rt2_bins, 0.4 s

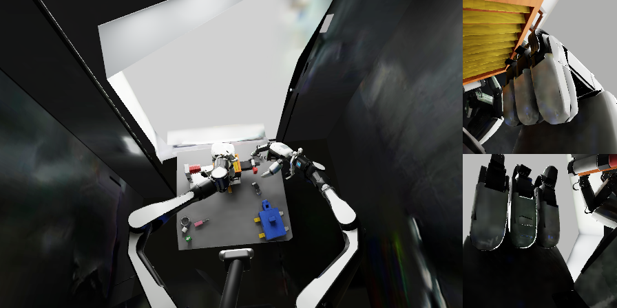R 541 -113 88, -26 97 -3, -96 -26 6, 87, tips 43 127 73, 47 13 83, 23 78 2, 36 76 -13, 48 75 -28. L 537 27 114, 8 -49 -87, 99 13 2, 83, tips 27 -130 67, 33 -24 75, 9 -85 -1, 27 -83 -16, 40 -82 -29. Camera 74 8 1189, 43 0 -90, -4 -100 -2

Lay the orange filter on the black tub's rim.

0 128 128 128 128 128 128 11 128 128 128 128 128 128 128 128 128 128 128 128 128 128 128 127 127 126 128 128 128 155 128 128 128 128 128 128 128 128 128 128 128 128 128 128 128
